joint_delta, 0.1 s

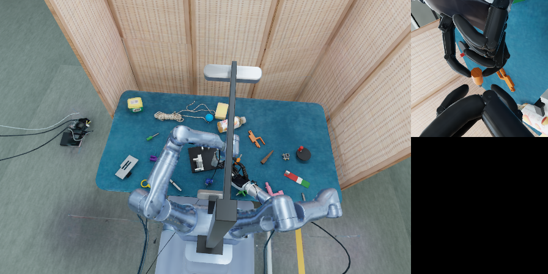R joints 17 -86 7 -105 -92 37 156, 314 -110 170, 96 -7 26, 25 55 -79, 14, tips -28 100 106, -50 112 131, -52 87 95, -55 85 65, -70 83 53. L joints -110 -90 -38 -71 -97 79 19, 318 -88 183, 34 -81 -48, 27 57 -77, 31, tips 22 99 117, 44 120 138, 38 76 82, 48 74 63, 62 70 51. Camera -155 32 1297, 47 2 -88, 8 -100 2

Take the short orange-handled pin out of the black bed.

R500500500500500500500486t500500500i500500500 L491487499526501501510499
